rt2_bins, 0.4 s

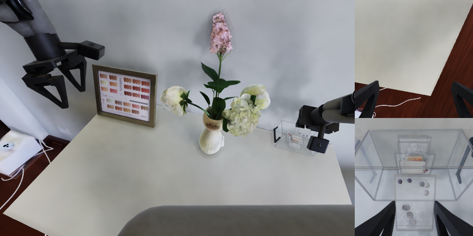R 480 -395 104, 41 -16 -90, 35 94 -1, 46. L 399 312 313, -21 -15 -97, -98 -2 22, 86. Base. Camera 65 61 575, 70 0 -72, 0 -100 0

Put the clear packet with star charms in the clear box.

0 123 130 102 129 130 128 94 128 128 128 128 128 128 11 128 128 128
